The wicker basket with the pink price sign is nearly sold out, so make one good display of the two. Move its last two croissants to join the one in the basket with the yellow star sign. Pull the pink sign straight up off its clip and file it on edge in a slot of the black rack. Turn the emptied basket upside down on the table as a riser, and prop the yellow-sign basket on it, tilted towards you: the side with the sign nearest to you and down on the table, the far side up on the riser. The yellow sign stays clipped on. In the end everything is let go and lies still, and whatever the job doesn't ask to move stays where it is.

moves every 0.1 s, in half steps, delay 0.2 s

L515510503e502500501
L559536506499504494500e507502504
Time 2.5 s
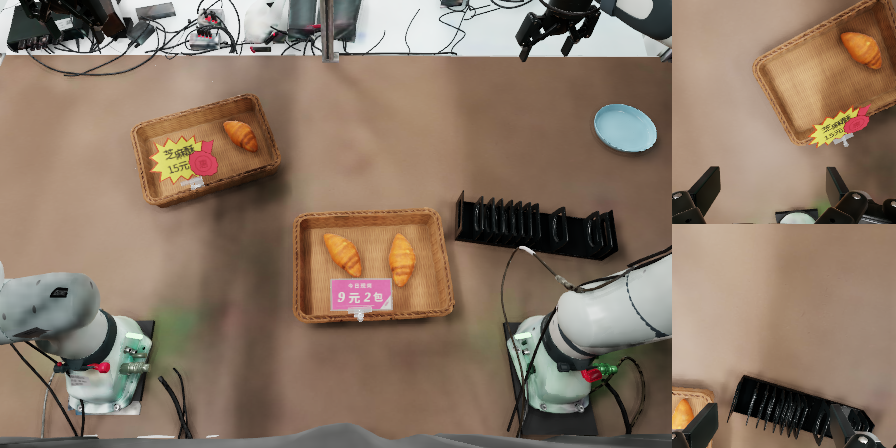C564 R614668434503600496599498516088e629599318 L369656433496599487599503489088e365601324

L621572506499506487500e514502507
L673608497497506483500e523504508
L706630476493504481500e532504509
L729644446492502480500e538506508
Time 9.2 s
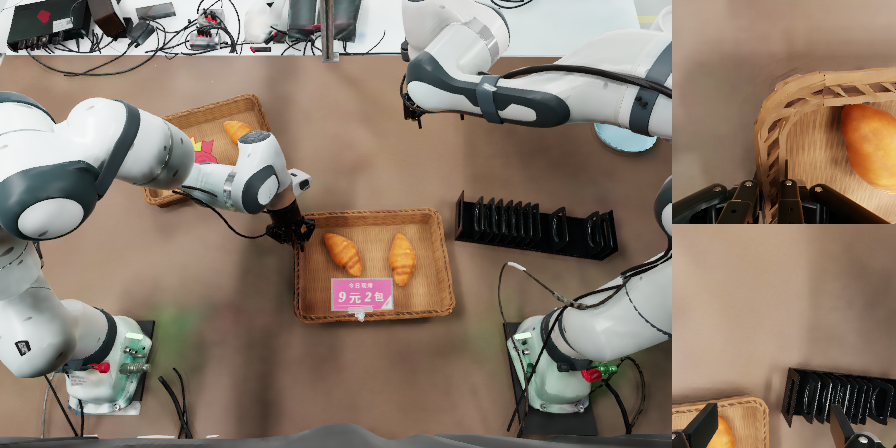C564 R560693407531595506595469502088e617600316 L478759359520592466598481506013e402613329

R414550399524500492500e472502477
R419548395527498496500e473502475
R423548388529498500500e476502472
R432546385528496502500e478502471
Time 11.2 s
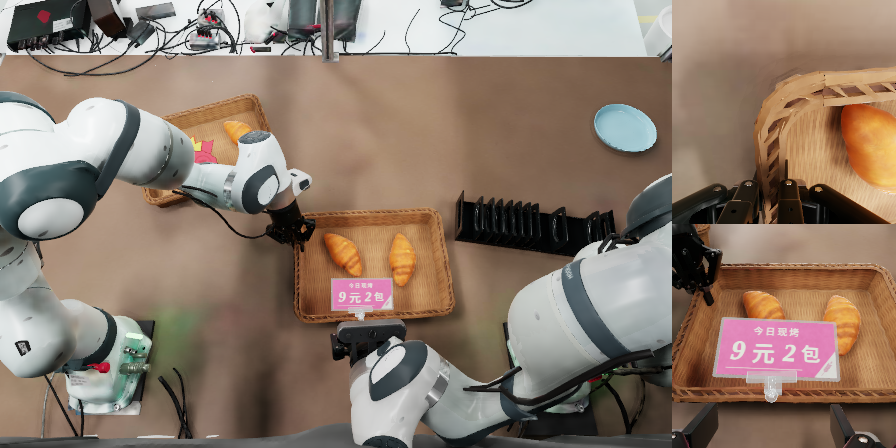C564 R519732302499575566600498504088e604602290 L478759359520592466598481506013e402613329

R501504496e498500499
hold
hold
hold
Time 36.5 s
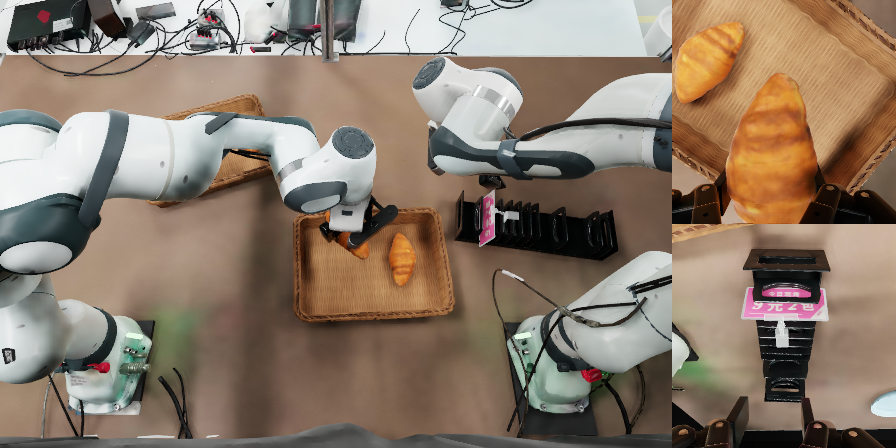C564 R597705381561579491512502599045e625597307 L508729359499600500423499436063e407612320

L470490567500464500490e487498516
L465488578500454500490e485498519
L456484588500448500490e482498519
L447482597502442501490e480498523
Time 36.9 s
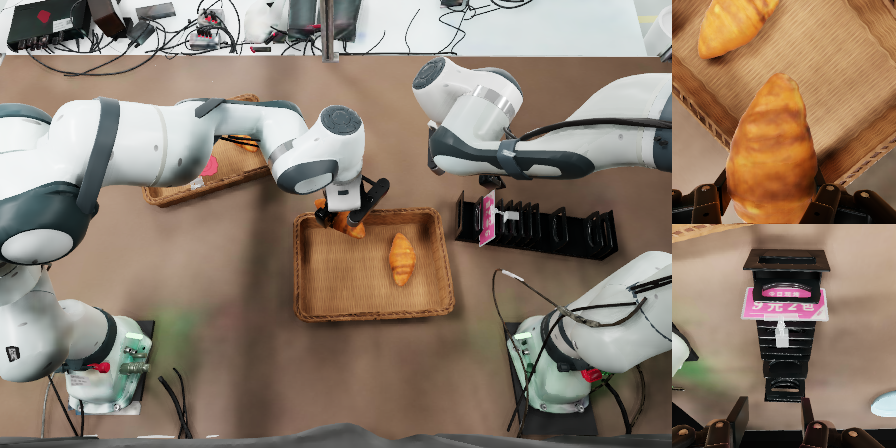C564 R597705381561579491512502599045e625597307 L503727370499600500441499419063e405611323

L437482602502436501490e477496523
L429480606502432501490e474498524
L418480609502430501490e472496524
L409478610500426500490e470496523
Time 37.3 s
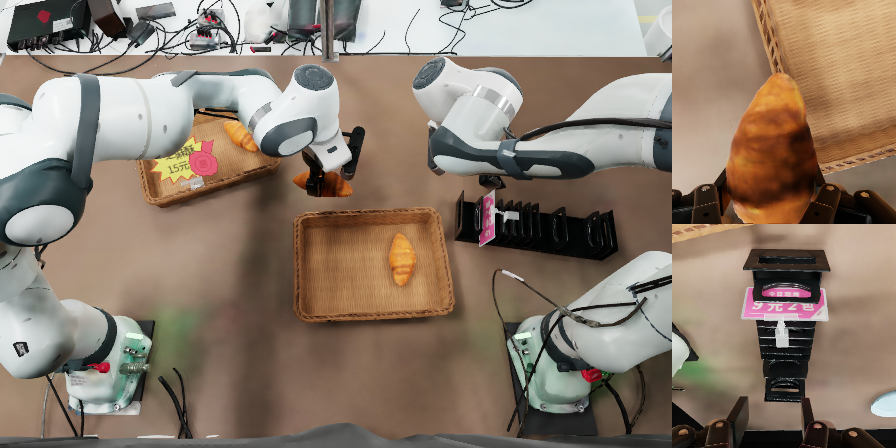C564 R597705381561579491512502599045e625597307 L491724392499600500483500401063e400611328

L402478608500422500490e470498523
L395476603500422500490e468498522
L391476595502422501490e468496519
L386476592500422500490e466498518
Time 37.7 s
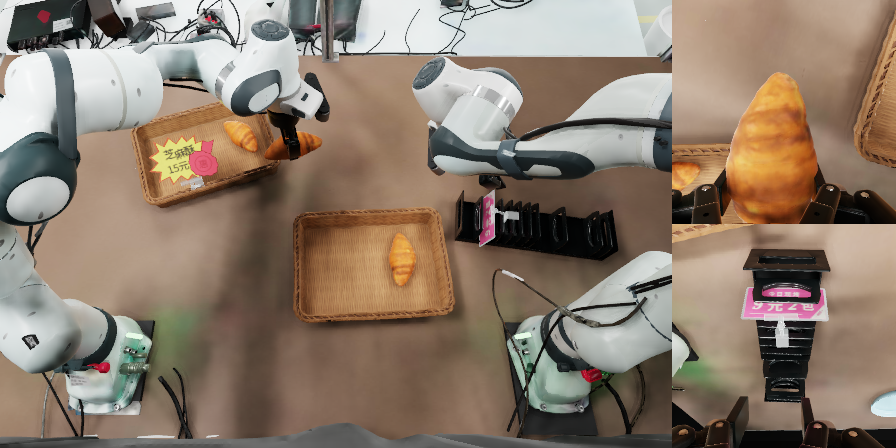C564 R597705381561579491512502599045e625597307 L470719415500600499540500408063e394610333

L383478585500424500490e466498518
L381478577500426500490e467498517
L381478567499428502490e468498512
L386478556499430502490e470498509
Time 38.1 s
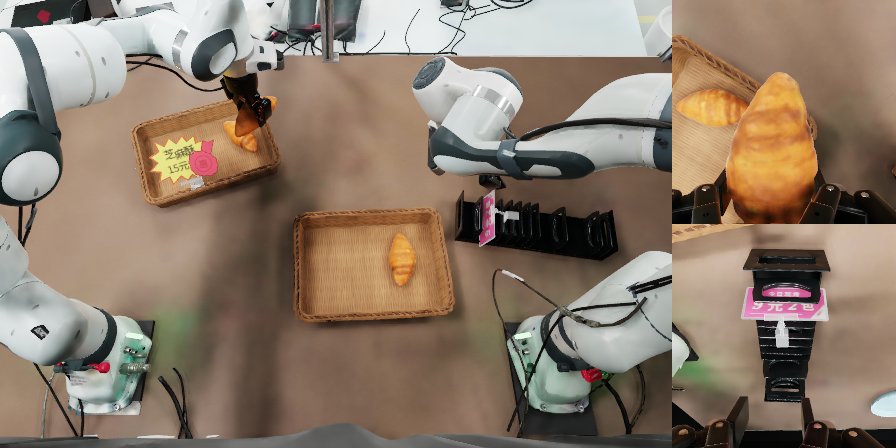C564 R597705381561579491512502599045e625597307 L445714434500600499584500446063e386609336

L391480552500436500490e470498509
L397482542502440501490e472498506
L406482533500446500490e476498503
L417484527500454500490e479498503
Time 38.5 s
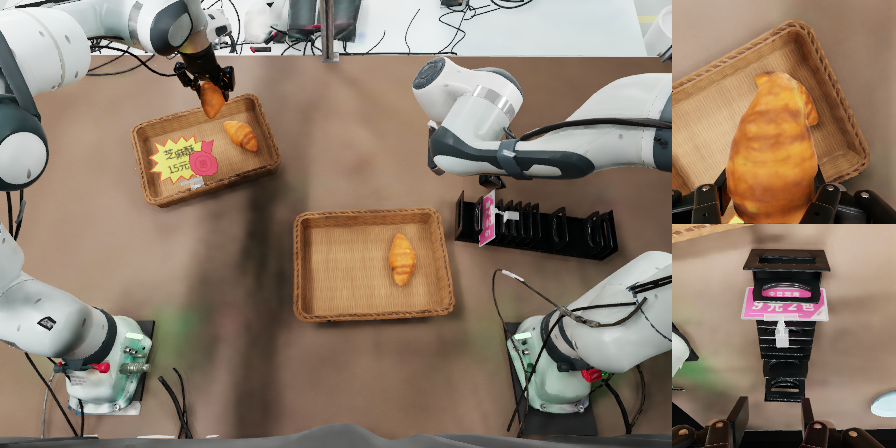C564 R597705381561579491512502599045e625597307 L420710446500600499600500495063e379609338

L430488523500460500490e483500503
L444492515499468502490e486500503
L462492510499478502490e492500502
L480494508500488500490e494500501
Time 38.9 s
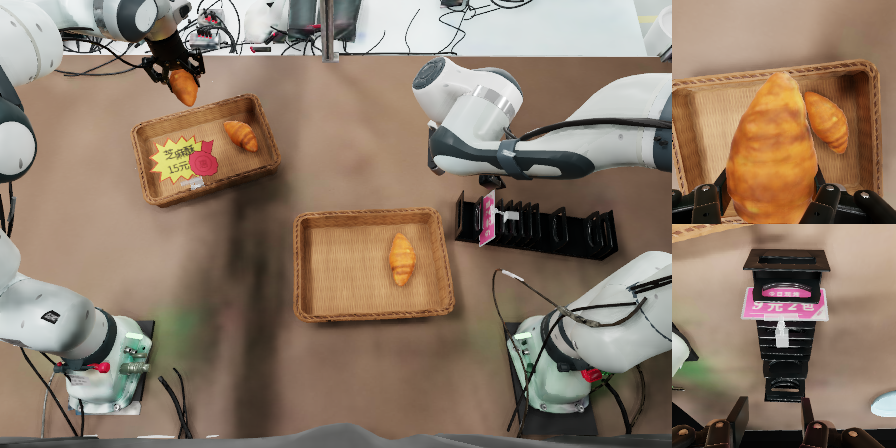C564 R597705381561579491512502599045e625597307 L403707452501600499596500528063e375608339

L492500504e497500501
hold
hold
hold
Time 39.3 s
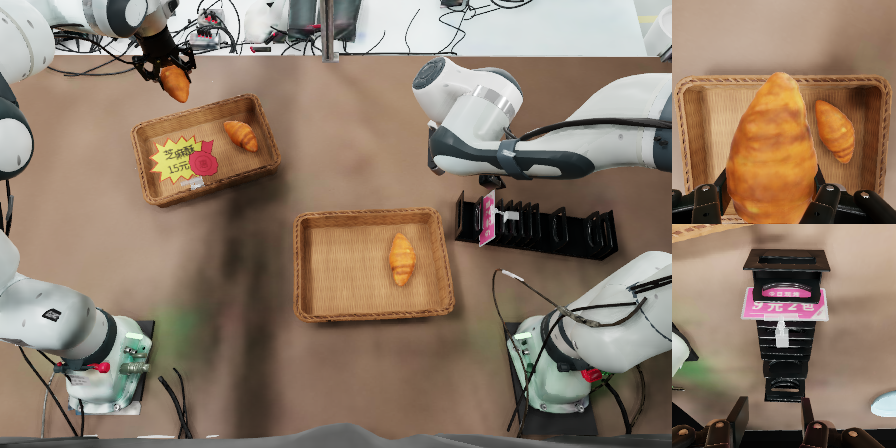C564 R597705381561579491512502599045e625597307 L399706453501600499594500535063e373608339

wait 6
L501528498
L502556494
L502576494
L502572494
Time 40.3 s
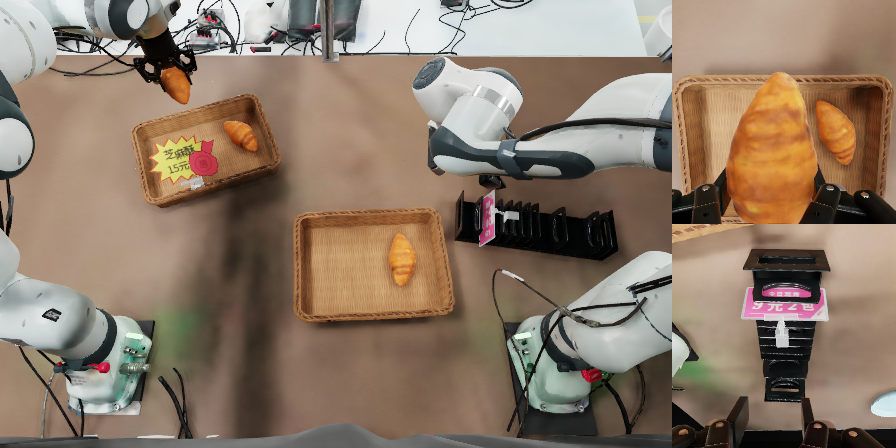C564 R597705381561579491512502599045e625597307 L399709453501600499594500535063e374609340

L500564493
L500566493
L502570494
L502568494
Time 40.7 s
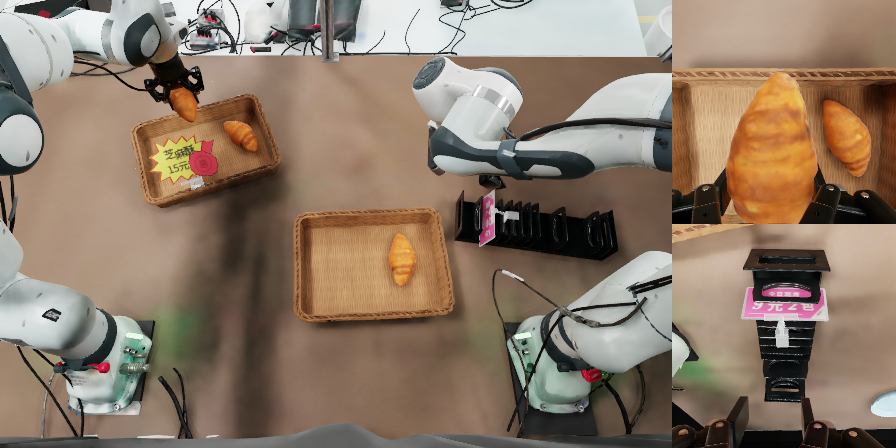C564 R597705381561579491512502599045e625597307 L399725451501600499594500535063e374611343

L502568494502498501490
L501568496
L501568496
L499570497
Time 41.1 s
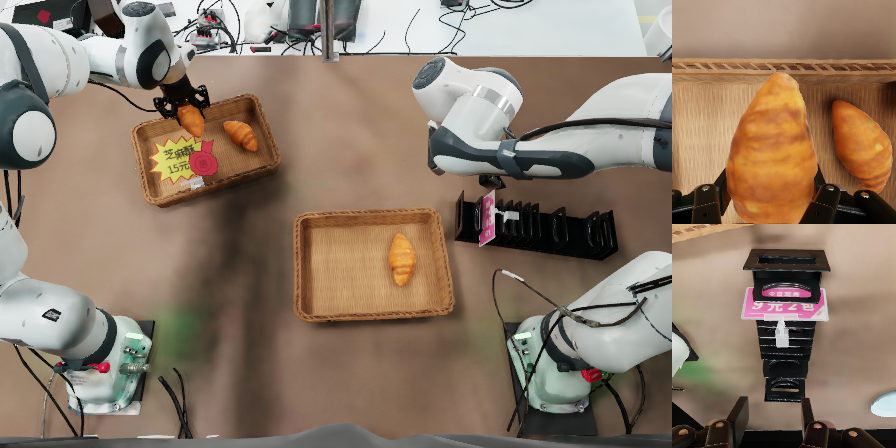C564 R597705381561579491512502599045e625597307 L399739450500600499593500536063e376615348

L499568497
L498548499
L500538500
L499532502
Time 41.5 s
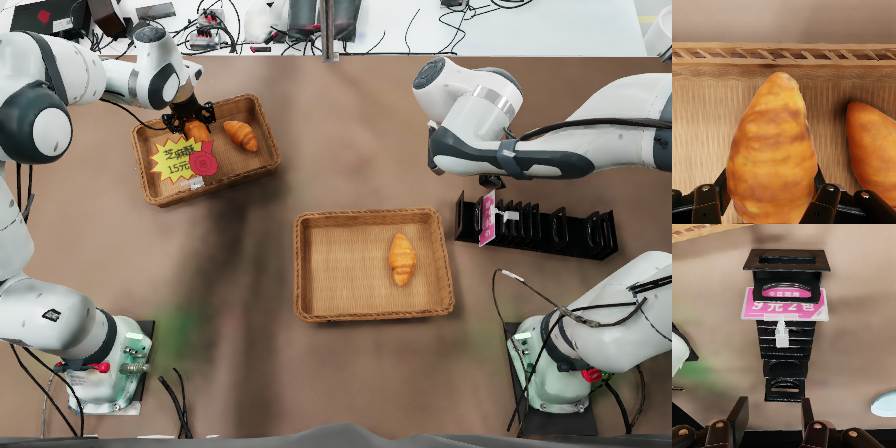C564 R597705381561579491512502599045e625597307 L399754449500600499593500536063e377620353

L499536502
L499536502
L499522502
L499514502
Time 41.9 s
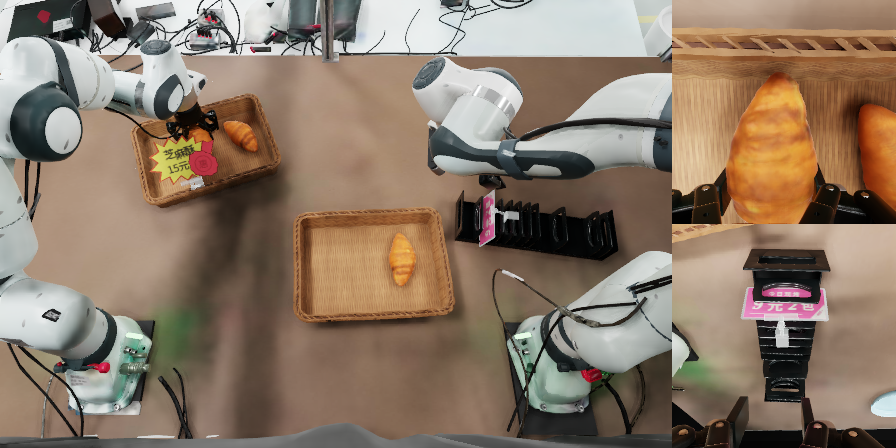C564 R597705381561579491512502599045e625597307 L399762448500600499593500536063e378623357

L499510502
L499508502
L499504502500500500517
L498500503500500500517
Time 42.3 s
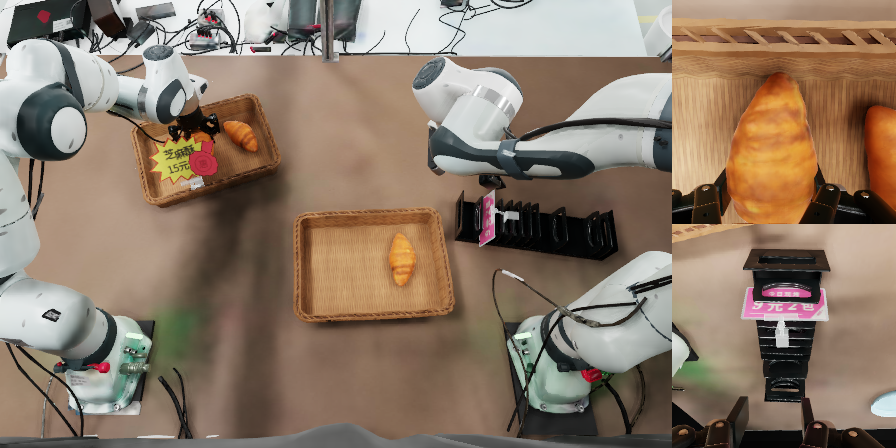C564 R597705381561579491512502599045e625597307 L399765448500600499593500536063e378625358

L499498502500500500517
L499500502500500500513
hold
hold
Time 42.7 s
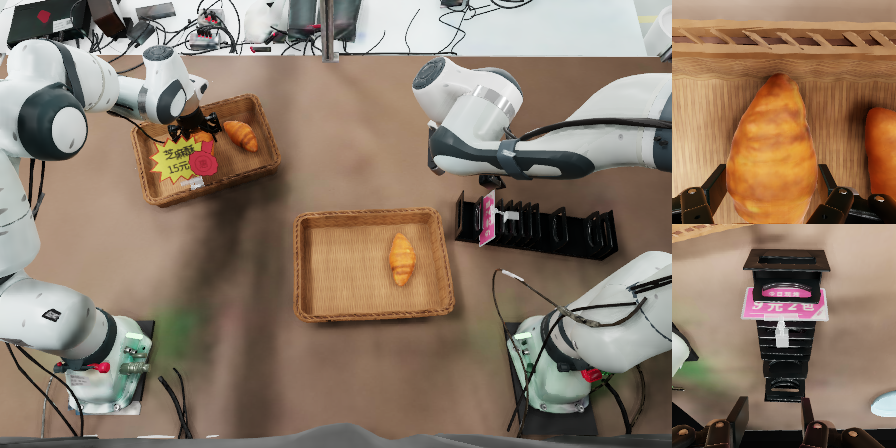C564 R597705381561579491512502599045e625597307 L399765449501600500593500536078e378625358

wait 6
L500472500
L500444500
L498408499499500502508
L496396499499500502508
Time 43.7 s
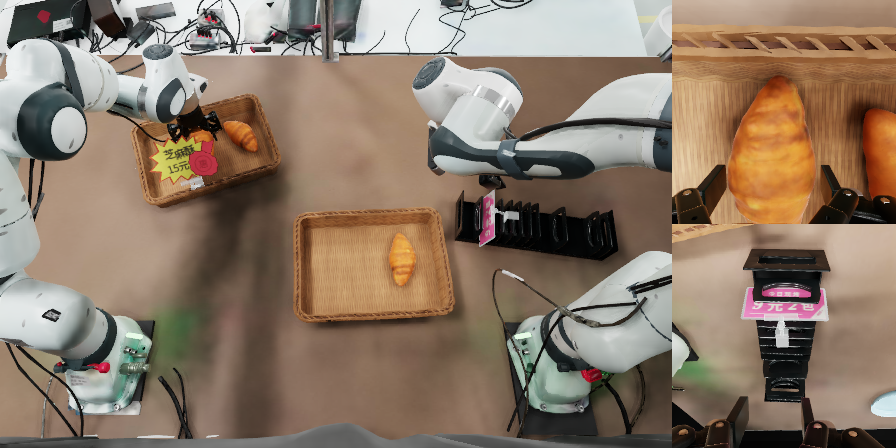C564 R597705381561579491512502599045e625597307 L399762449501600500593500536080e378624357

L494396506500500500506
L491398513
L492400516
L492398519
